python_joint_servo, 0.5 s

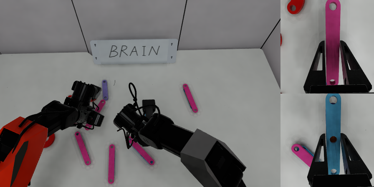R joints 50 131 -102 44 -22 50, 330 -30 55, 47 1 -88, 1 -100 -1, 20. L joints -22 118 -77 23 1 1, 394 168 50, 42 -20 -89, -44 -90 0, 21. Camera 40 -4 847, 48 0 -87, -2 -100 -1
right.servo_j([0.875, 2.280, -1.782, 0.777, -0.388, 0.869])
right.gripper.move(0.020)
left.servo_j([-0.381, 2.058, -1.347, 0.402, 0.014, 0.024])
left.gripper.move(0.021)

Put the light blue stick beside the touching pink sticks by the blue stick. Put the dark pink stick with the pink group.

right.servo_j([0.826, 1.971, -1.204, 0.526, -0.379, 0.819])
right.gripper.move(0.007)
left.servo_j([-0.618, 1.956, -1.168, 0.360, 0.158, -0.280])
left.gripper.move(0.008)
